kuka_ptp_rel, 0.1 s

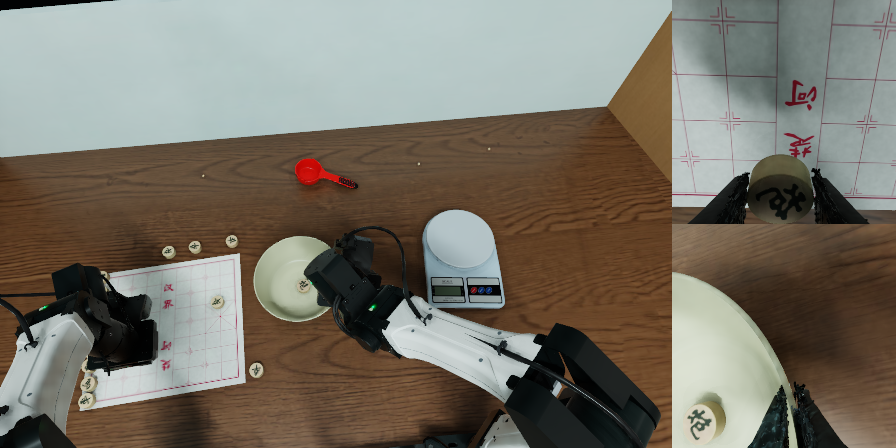R joints 44 90 47 -10 22 48, 321 -39 98, 66 10 -74, -13 -96 -25, 6. L joints 21 83 48 -51 2 18, 223 330 68, 6 1 -100, 6 -100 0, 25. Camera 23 -15 813, 50 -3 -87, -10 -99 -2

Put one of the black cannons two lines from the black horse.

R: GRIP(0.0)
L: PTP_REL {A1 3.58, A2 0.50, A3 0.39, A4 -0.47, A5 -0.34, A6 3.26}
L: GRIP(22.1)
